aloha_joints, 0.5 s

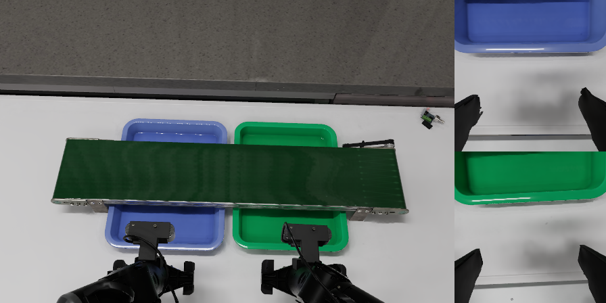R joints 49 74 -34 -17 46 63, 183 -152 91, 30 -1 -95, -3 -100 0, 99. L joints -54 81 -39 19 44 -67, 182 107 93, 30 0 -95, -1 -100 0, 99. Camera 17 -7 871, 48 -1 -88, 1 -100 2
[-0.949, 1.405, -0.683, 0.326, 0.767, -1.169, 0.99, 0.852, 1.293, -0.595, -0.305, 0.796, 1.094, 1.00]

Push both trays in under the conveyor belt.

[-0.945, 1.417, -0.686, 0.322, 0.772, -1.158, 1.00, 0.853, 1.300, -0.593, -0.306, 0.798, 1.083, 1.00]
